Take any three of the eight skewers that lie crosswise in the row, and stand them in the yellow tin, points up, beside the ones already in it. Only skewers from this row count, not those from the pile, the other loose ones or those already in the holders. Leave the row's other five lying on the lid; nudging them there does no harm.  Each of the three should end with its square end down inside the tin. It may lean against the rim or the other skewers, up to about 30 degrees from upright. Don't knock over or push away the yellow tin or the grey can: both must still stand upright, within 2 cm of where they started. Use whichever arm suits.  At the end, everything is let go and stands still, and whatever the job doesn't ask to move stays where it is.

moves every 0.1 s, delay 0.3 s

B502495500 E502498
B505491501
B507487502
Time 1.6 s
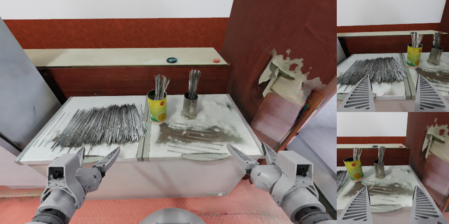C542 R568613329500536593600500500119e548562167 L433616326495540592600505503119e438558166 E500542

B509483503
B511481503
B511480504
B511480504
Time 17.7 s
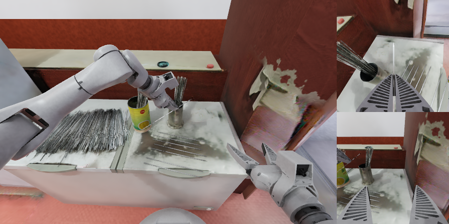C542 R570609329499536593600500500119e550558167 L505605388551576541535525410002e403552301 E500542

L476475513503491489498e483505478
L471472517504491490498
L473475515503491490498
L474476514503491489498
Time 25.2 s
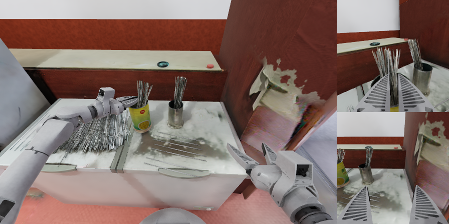C542 R570609329499536593600500500119e550558167 L452615408556538574576511436019e393577260 E500542

L521508474495510513500
L522506477495510513500
L524506479496509512500
L523505482497508511500
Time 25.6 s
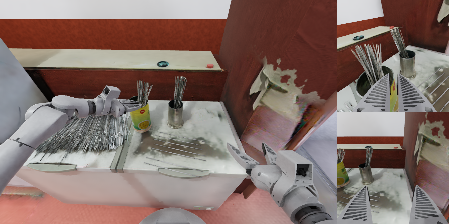C542 R570609329499536593600500500119e550558167 L459618397558552563565518426019e388570262 E500542

L525508482497508511500
L524508484497508511500
L524507486497508510500
L524506488498508509500
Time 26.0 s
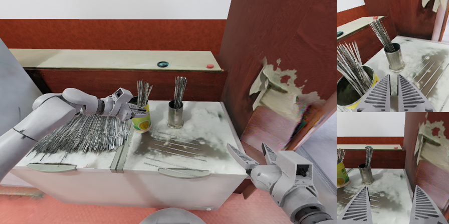C542 R570609329499536593600500500119e550558167 L470623387556565552551522417019e387565267 E500542

L525507489498507509500
L527508488498507509500
L528508489498507509500
L528508490498507509500
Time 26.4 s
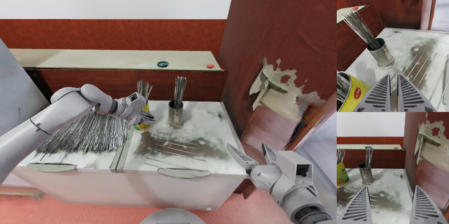C542 R570609329499536593600500500119e550558167 L480630380551575541538524410019e390562277 E500542

L528508491498507508500
L529508492498507508500
L528510492498507508500
L528510493498507508500
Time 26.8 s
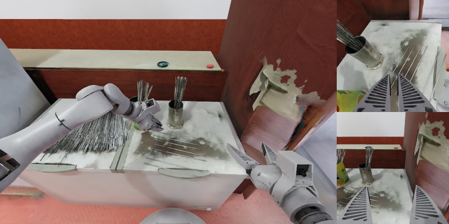C542 R570609329499536593600500500119e550558167 L493638372543585531523523405019e397561289 E500542

L527512493497507508500
L527513494497508509500
L527514495498508509500
L528514495498507509500e539494526
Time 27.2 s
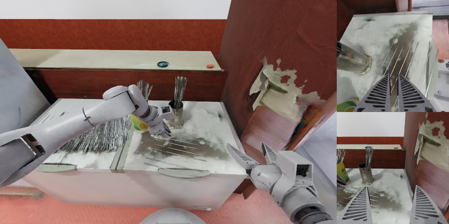C542 R570609329499536593600500500119e550558167 L502645367536590523512520403019e407560300 E500542

L527516494497507509500
L527518492497508509500
L526519494497509509500
L526520494497509509500
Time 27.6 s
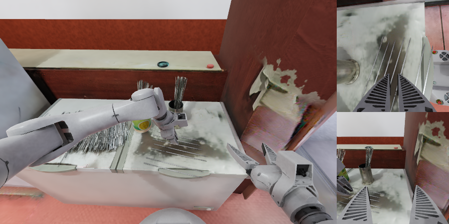C542 R570609329499536593600500500119e550558167 L511654362526596515499515401019e422557310 E500542

L517509499499505505500
L515509499499505505500
L512515498498506507500e536486508
L515514497498507507500e539485507
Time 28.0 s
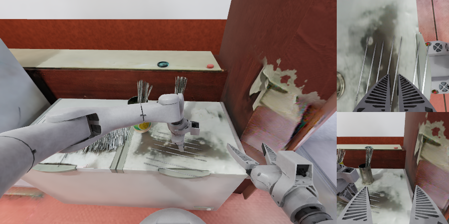C542 R570609329500536593600500500119e550558167 L519662359516598508487510401019e439555316 E500542

L511503503500504503500
L509504500499503502500
L505508497498503503500
L506508497498503504500
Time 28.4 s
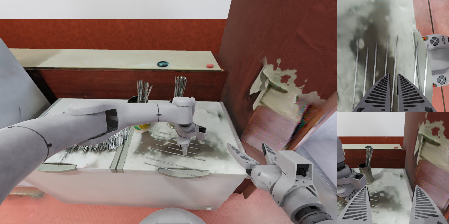C541 R570609329499536593600500500119e550558167 L523668358507600505479506403019e451552318 E500542

L506506498499503503500e521490501
L506504500500502502500e518490501
L505501504500502502500
L504502502
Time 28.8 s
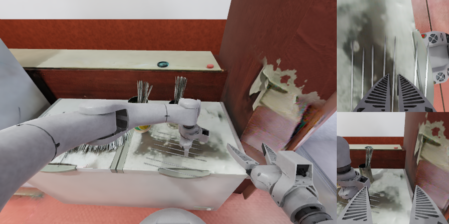C541 R570609329499536593600500500119e550558167 L524672356503600502475502403019e458550318 E500542

L505502499499502501500
L503503498
L503503499500501501500
L502501499e509494500
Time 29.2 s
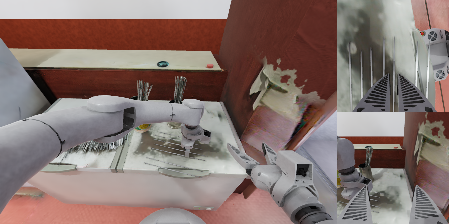C541 R570609329499536593600500500119e550558167 L525673357500600501473501404019e463548318 E500542

L502500499e507494500
L502497504
L502498502
L502499501
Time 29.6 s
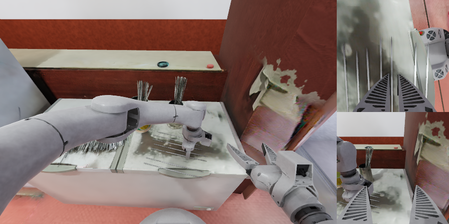C541 R570609329499536593600500500119e550558167 L525674356499600501472501404019e465548317 E500542

L501499501
hold
hold
hold
hold
